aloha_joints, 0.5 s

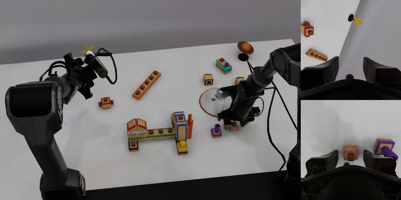R joints 12 117 -45 1 13 7, 308 -228 24, 17 1 -99, -9 100 0, 53. L joints -4 88 -38 32 -17 37, 404 259 237, 84 -19 -51, 54 37 76, 43. Camera -489 151 1047, 68 -7 -73, -11 -99 0
[-0.061, 1.533, -0.663, 0.557, -0.290, 0.640, 0.44, 0.207, 2.048, -0.777, 0.022, 0.227, 0.127, 0.54]

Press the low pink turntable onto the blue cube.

[-0.061, 1.533, -0.663, 0.557, -0.290, 0.640, 0.44, 0.207, 2.064, -0.777, 0.023, 0.211, 0.124, 0.50]
